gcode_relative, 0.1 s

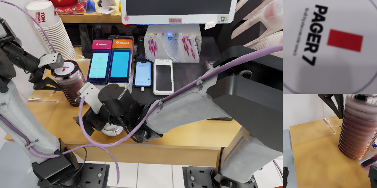R 181 200 144, 38 86 -35, 92 -40 -1, 89. L 320 348 135, 14 -49 -86, -97 -22 -3, 90. Camera -83 -1 561, 62 4 -79, 3 -100 -2

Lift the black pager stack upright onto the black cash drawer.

T2 G91 G1 X1.4 Y0.7 Z-0.1 A0.0 B0.0 C0.0 S79.4
